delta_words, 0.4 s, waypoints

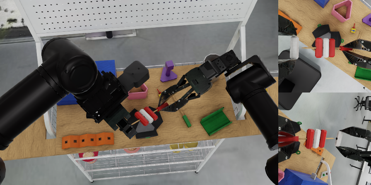R 76 864 367, -78 47 -41, -55 -19 82, 11. L -40 808 280, 20 98 4, 66 -11 -74, 49. Camera 1100, 0 90 43, 100 0 0

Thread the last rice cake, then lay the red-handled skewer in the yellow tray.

R right 0 tipaway 0 close 11 L right 8 down 5 away 7 tipaway 0 close 10
